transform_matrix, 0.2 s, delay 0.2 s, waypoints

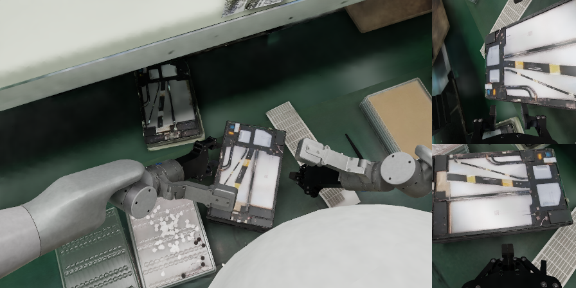R 273 -202 98, 42 49 -76, 81 -58 7, 0. L 380 -42 122, 27 -72 -64, -63 36 -68, 37. Camera 118 51 905, 34 -13 -93, -35 -94 0
right matrix: 0.411 0.809 0.420 0.273 0.648 -0.583 0.490 -0.202 0.642 0.071 -0.764 0.098; gripper: 0.000
left matrix: -0.725 -0.635 0.269 0.380 -0.587 0.364 -0.724 -0.042 0.362 -0.682 -0.636 0.122; gripper: 0.037

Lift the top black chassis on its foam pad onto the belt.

right matrix: 0.404 0.815 0.415 0.278 0.663 -0.574 0.481 -0.195 0.630 0.081 -0.773 0.098
left matrix: -0.747 -0.604 0.278 0.382 -0.567 0.362 -0.740 -0.030 0.346 -0.710 -0.613 0.120; gripper: 0.038
